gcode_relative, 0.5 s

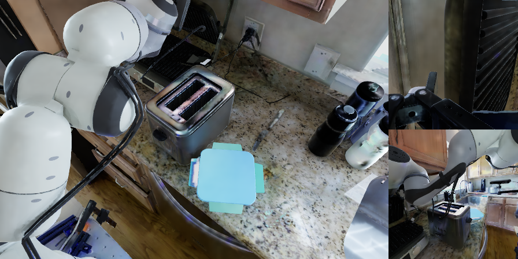R 856 318 273, 86 4 -51, -51 -1 -86, 88. Camera 159 -279 790, 44 36 -82, 63 -78 0

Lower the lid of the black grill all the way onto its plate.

G91 G1 X13.4 Y-0.4 Z-10.8 A-0.1 B0.3 C0.0 S63.6
